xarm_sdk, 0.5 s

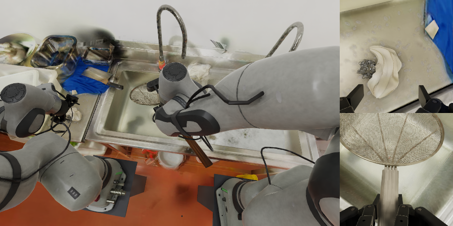R 330 64 323, 12 10 -99, 60 -80 0, 31. L 273 554 274, 26 12 -96, 92 -33 21, 88. Camera 6 0 1023, 40 6 -91, 14 -99 0
right.set_servo_cartesian([329.7, 63.5, 323.0, -179.8, -9.0, 36.5])
right.set_gripper_position(294)
left.set_servo_cartesian([273.0, 554.4, 273.5, 167.8, -11.4, 72.5])
left.set_gripper_position(849)

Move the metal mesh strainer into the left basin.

right.set_servo_cartesian([322.9, 97.5, 256.0, -180.5, -8.0, 26.7])
right.set_gripper_position(0)
left.set_servo_cartesian([288.3, 536.1, 310.5, 169.5, -14.2, 73.2])
left.set_gripper_position(850)
